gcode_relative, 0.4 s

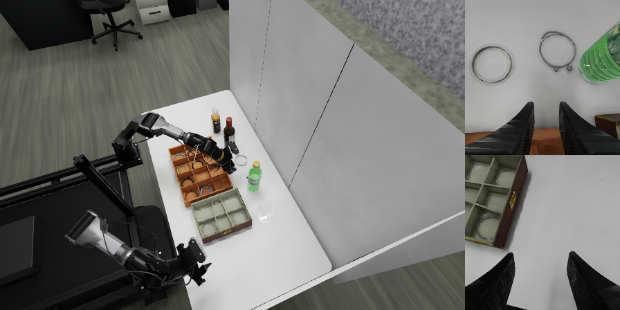R 213 -376 206, 58 16 -79, 26 -97 -1, 50. L 467 -4 104, 47 -10 -88, -4 -99 10, 24. Camera 246 -579 1133, 20 52 -83, 93 -36 0

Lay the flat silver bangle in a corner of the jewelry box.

T1 G91 G1 X0.0 Y0.0 Z0.0 A0.0 B0.0 C0.0 S50.4
T2 G91 G1 X36.4 Y26.4 Z-0.8 A1.4 B-1.4 C2.4 S24.1
